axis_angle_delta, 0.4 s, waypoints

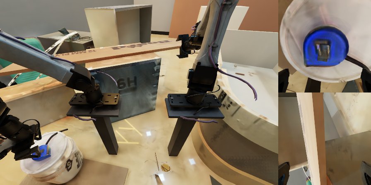R 460 -238 549, 85 33 -42, -39 -14 -91, 89. L -124 477 303, 0 -3 -100, 82 58 -2, 88. Camera -329 4 802, 77 3 -64, 3 -100 -1

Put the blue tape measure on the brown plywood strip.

right position: 0.0 0.0 -0.1; rotation: -0.24 0.91 0.34 0.6; gripper: 9.0
left position: -0.6 1.2 -2.4; rotation: 0.19 0.02 -0.98 4.7; gripper: 9.0
